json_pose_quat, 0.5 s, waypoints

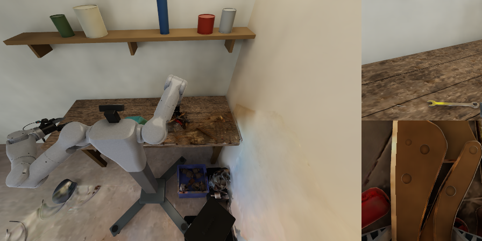R 437 -281 31, -4 8 -100, 89 47 0, 38. L 248 505 215, 84 -47 -26, -48 -88 3, 83. Camera -399 -332 942, 65 0 -76, -1 -100 -2
{"right": {"position": [0.437, -0.281, 0.031], "rotation": [0.036, -0.517, -0.855, -0.023], "gripper": 0.038}, "left": {"position": [0.248, 0.505, 0.215], "rotation": [0.163, 0.770, -0.188, 0.588], "gripper": 0.083}}

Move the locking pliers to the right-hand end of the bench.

{"right": {"position": [0.438, -0.281, 0.078], "rotation": [0.036, -0.517, -0.855, -0.022], "gripper": 0.000}}
